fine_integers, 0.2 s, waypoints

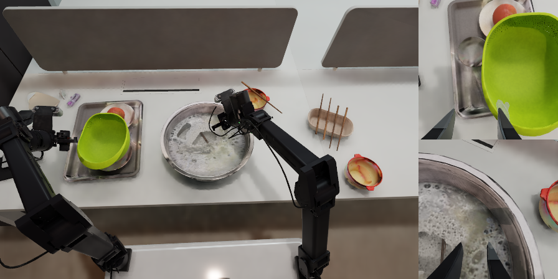R 494 -30 150, 61 32 -72, 52 -85 6, 26. L 316 499 227, 57 0 -82, 1 -100 0, 43. Camera -97 24 915, 54 1 -84, 4 -100 2
49369,-2974,14992,-26705,-7833,-10961,2589,31583,49893,22695,-29961,-85,-9341,4326

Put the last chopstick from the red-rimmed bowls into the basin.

51974,-5140,15224,-26598,-8914,-11286,2586,31596,49895,22670,-29969,-86,-9327,4379
